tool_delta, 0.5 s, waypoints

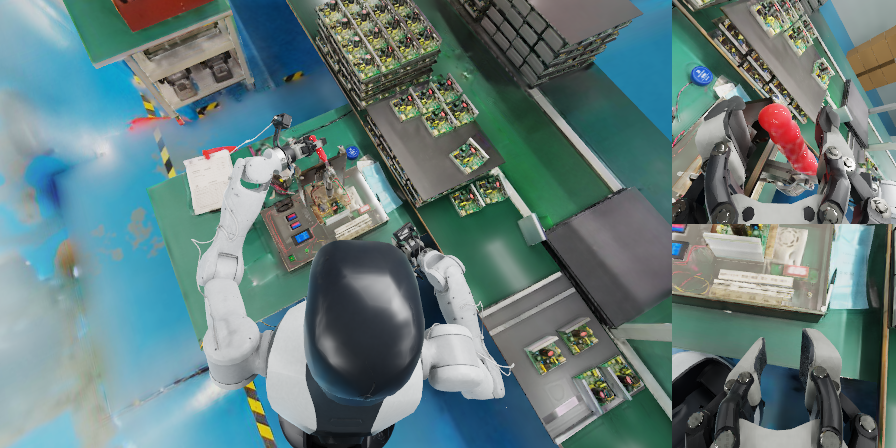R 233 1074 295, -49 58 65, 80 -1 60, 31. L -57 859 565, 73 31 60, 60 -71 -37, 59. Camera 1299, 0 95 31, 100 -1 0

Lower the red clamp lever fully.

R500500500500500500501 L497521496500501510501
